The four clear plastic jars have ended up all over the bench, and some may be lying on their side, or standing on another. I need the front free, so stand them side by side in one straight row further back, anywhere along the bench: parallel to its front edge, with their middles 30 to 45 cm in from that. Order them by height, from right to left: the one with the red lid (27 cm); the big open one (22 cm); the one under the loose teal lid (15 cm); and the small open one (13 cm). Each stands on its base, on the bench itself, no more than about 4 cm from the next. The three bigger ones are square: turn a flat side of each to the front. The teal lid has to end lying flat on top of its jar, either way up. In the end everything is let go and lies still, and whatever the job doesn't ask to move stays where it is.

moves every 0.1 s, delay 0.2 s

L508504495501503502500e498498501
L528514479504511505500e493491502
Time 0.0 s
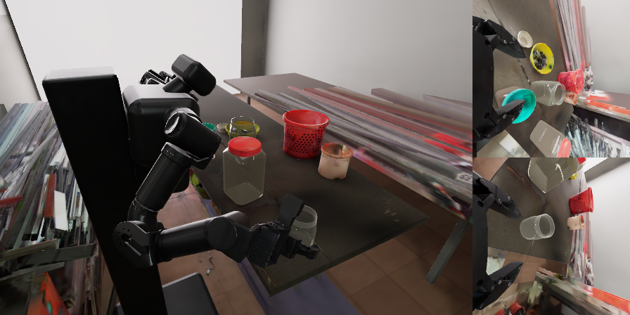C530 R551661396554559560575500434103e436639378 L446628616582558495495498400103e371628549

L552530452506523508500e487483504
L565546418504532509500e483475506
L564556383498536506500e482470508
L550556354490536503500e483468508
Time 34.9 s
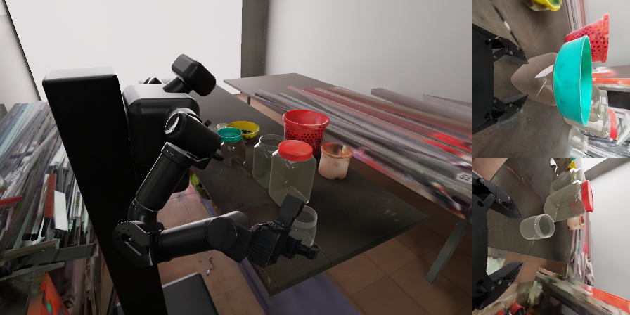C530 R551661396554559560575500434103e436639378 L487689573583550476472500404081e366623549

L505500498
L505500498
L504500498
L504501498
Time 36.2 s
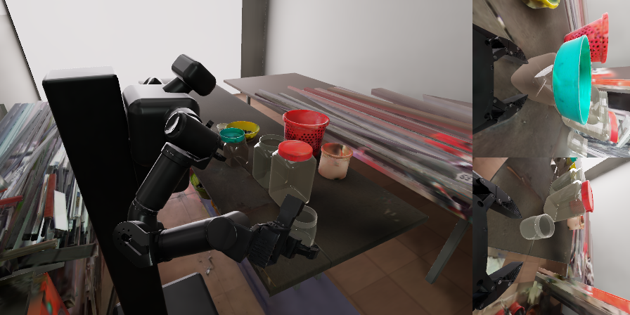C530 R551661396554559560575500434103e436639378 L491689572584550477473500404081e366624549

L513500498500502500500
L514499498
L515499498501502500500
L514499498501502500500
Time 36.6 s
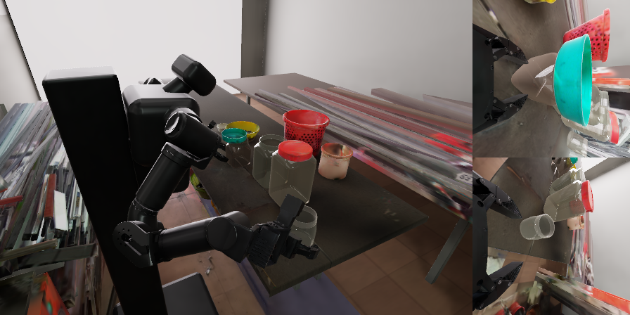C530 R551661396554559560575500434103e436639378 L494689571583550476472500404081e369625551

L514499498501502500500
L515499498500502500500
L514499498
L514499499500502500500
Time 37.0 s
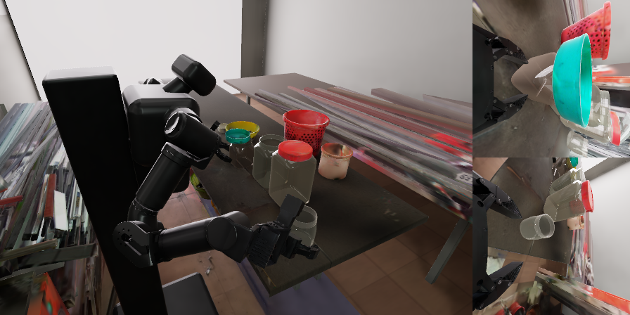C530 R551661396554559560575500434103e436639378 L499689570582550474470500405081e372627553

L515499498500502500500
L514499498501502500500
L514498498501502500500
L514499499500502500500
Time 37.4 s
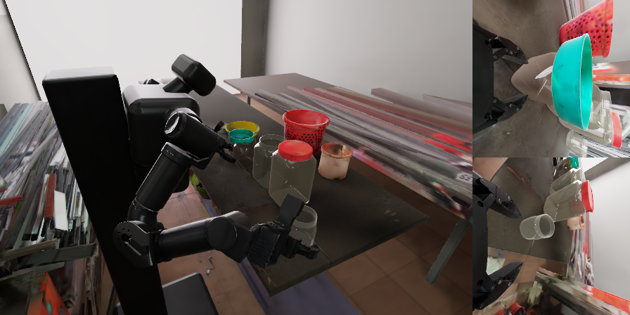C530 R551661396554559560575500434103e436639378 L505689568582550472467500405081e377629556

L514499499
L514499498501502499500
L515499498501502499500
L514499498500502500500
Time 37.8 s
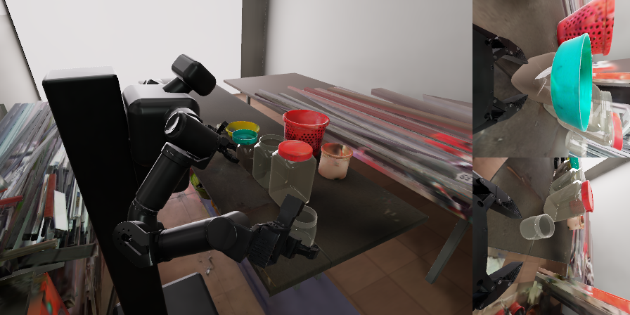C530 R551661396554559560575500434103e436639378 L509689567581550470466499406081e380630558

L514498498
L515498498
L514499498
L508499499
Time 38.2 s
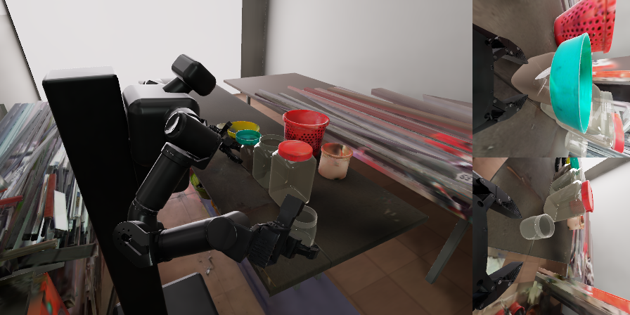C530 R551661396554559560575500434103e436639378 L515689566580551468463500407081e385632559

L503499500
L487490507
L473479513
L464475516
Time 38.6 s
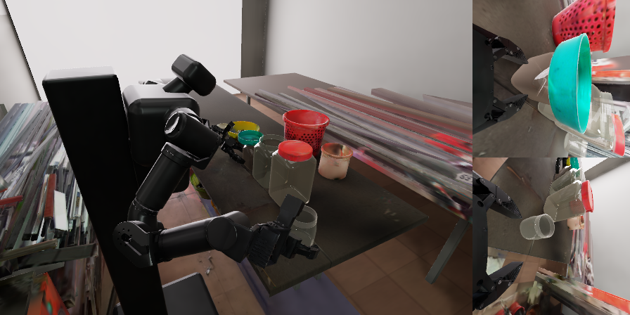C530 R551661396554559560575500434103e436639378 L517688566580550468463500407081e386632560

L462477514
L476467508
L490457502
L498448499
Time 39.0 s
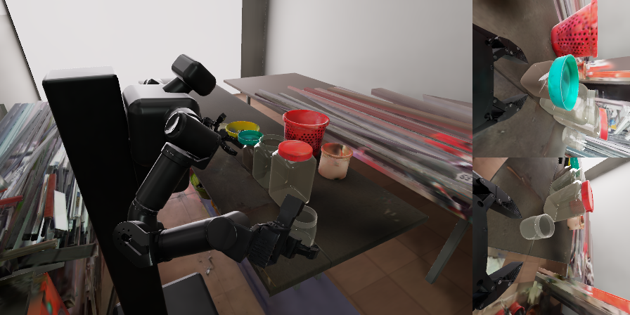C530 R551661396554559560575500434103e436639378 L506678571581550469464500407081e377625560

L499448499
L504468498
L509488496
L511499495
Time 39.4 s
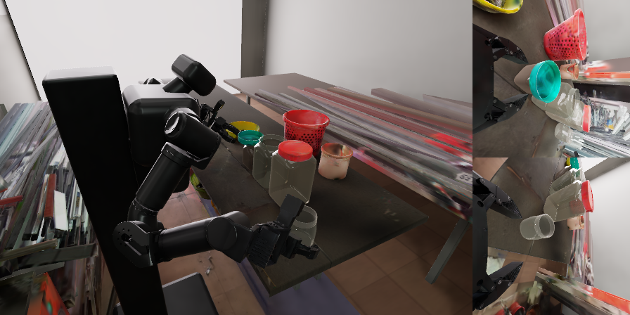C530 R551661396554559560575500434103e436639378 L505659572580550469464500407081e373619562

L512498494
L512498494
L512498494
L512498495
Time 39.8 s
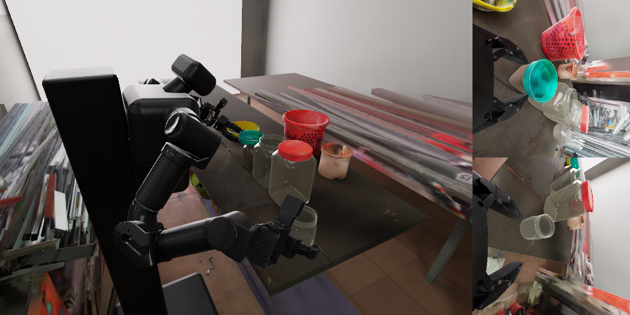C530 R551661396554559560575500434103e436639378 L509658570580551469464500407081e375619565

L511498495
L507498497
L507499497
L508499497
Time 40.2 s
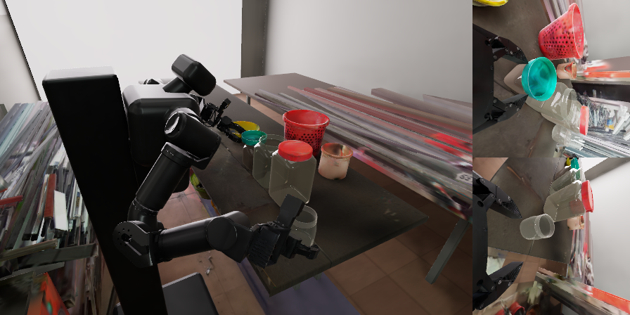C530 R551661396554559560575500434103e436639378 L512658568580551469464500407081e378619567

L507499497
L504498498
hold
L488490505
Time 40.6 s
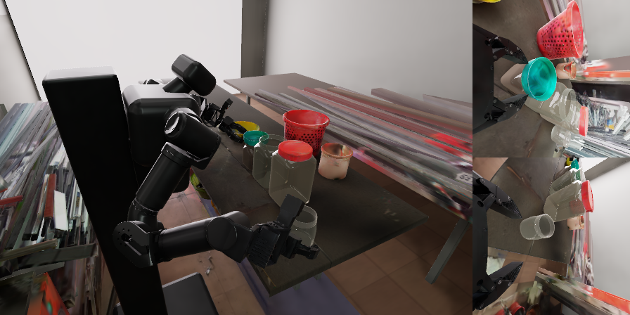C530 R551661396554559560575500434103e436639378 L515658567580551469463500407081e380619568

L475482510
L480488508
L491498502
L498501498
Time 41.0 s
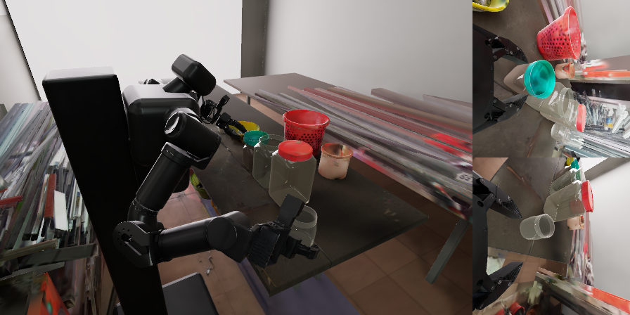C530 R551661396554559560575500434103e436639378 L510653570581550469463501407081e377618566

hold
hold
R506499508500497500500e508502496
R521496529498490499500e531505486
R537491552495482498500e557506476
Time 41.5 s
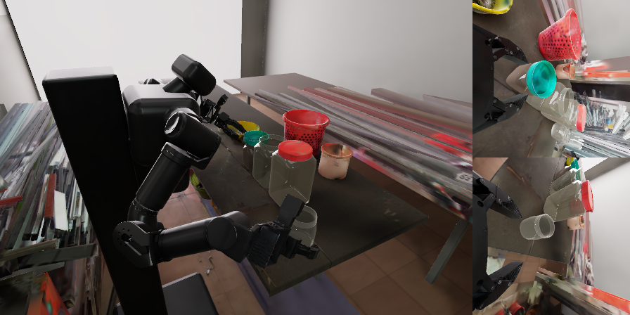C530 R551661396554559560575500434103e436639378 L509653570580551469463501407081e375617566

R542486565491477497500e576502471
R539485560488477497500e580493473
R530488545487481497500e569487479
R519492526490488498500e546488487
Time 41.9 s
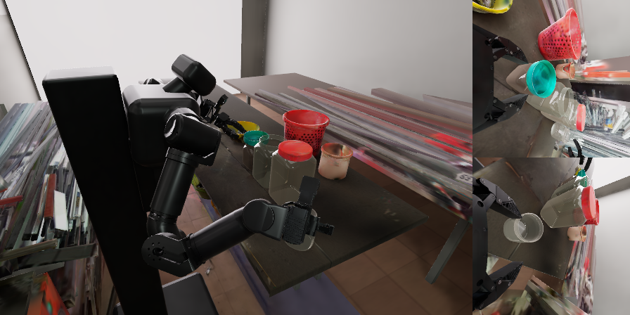C530 R563659412542563566587494450103e455640369 L509653570580550468463500407081e375617566

R508496511496495499500e520494495
R503499503
hold
hold
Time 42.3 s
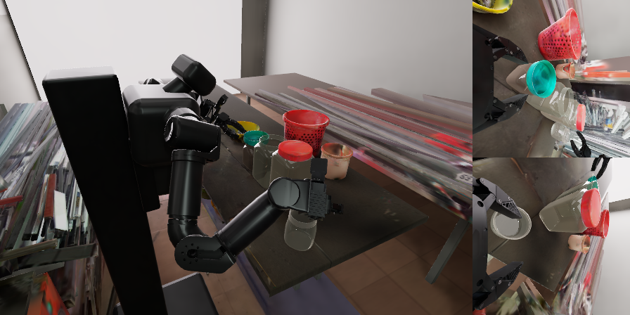C530 R571655424532570563594486468103e474636363 L509653570580550468463500407081e375617566

hold
R500503500500500500460
R500506500500500500460
R499508500500500500461
R498509500500500500476
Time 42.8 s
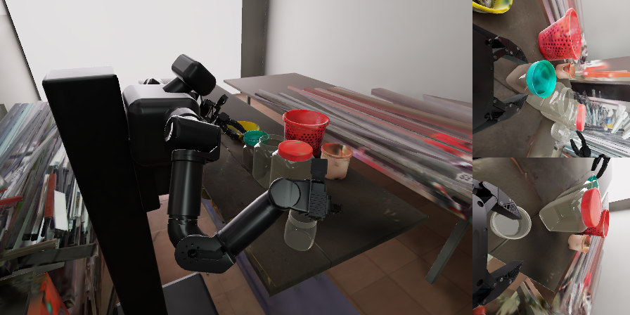C530 R572656424532570564594486468092e474636364 L509653570580550468463500407081e375617566

R499510500500500501492
R499511500
R500511500
R499511500
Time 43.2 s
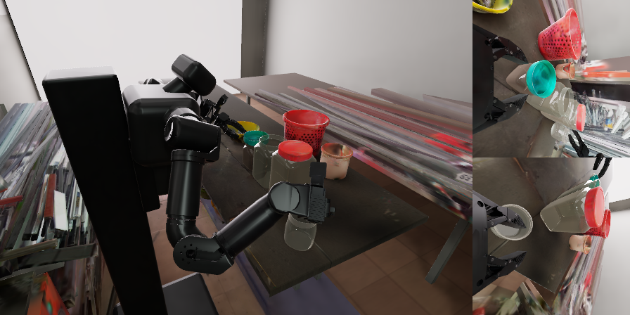C530 R572659425532570564594486468061e473637364 L509653570580550468463500407081e375617566

R499512499
R499512499
R499512499
R499512500
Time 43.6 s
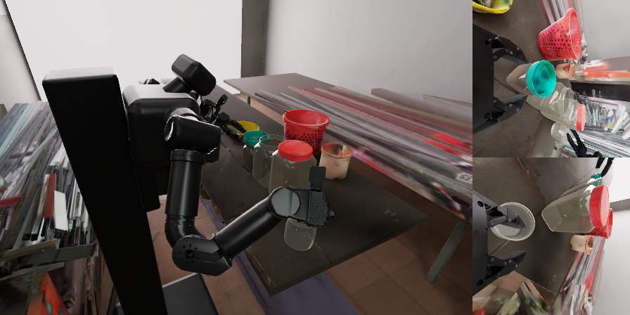C530 R572662425532570564594486468061e472637365 L509653570580550468463500407081e375617566

R499508500500501500460
R499504500500500500460
R499501500500500500460
R499501500500500500466
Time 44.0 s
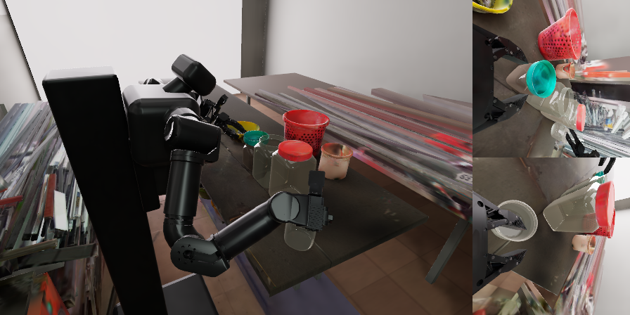C530 R572666425532570564594486468053e470638366 L509653570580550468463500407081e375617566

R499501500500500500478
R499500500500500500490
R499500500500500500491
R499500500500500500491
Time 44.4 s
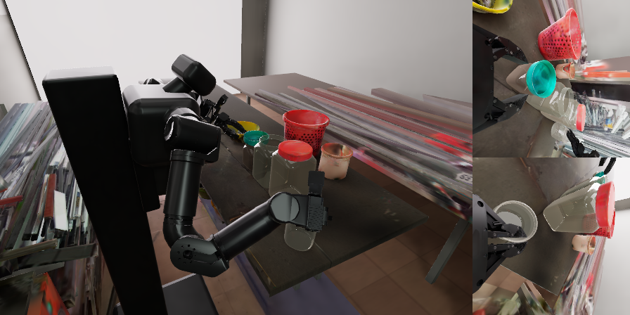C530 R572666425532570564594486468010e470638365 L509653570580550468463500407081e375617566

R500500500500500500491
R500490500
R500480500
R502472500
R502472500
R502482500
R502492500
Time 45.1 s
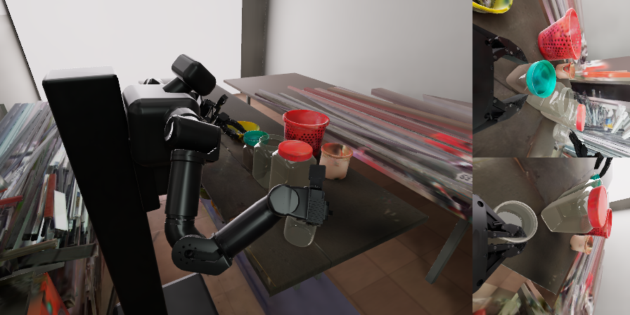C530 R571660425532570564594487468010e472637364 L509653570580550468463500407081e375617566

R501498500
R501498500
R501498500
R501498500
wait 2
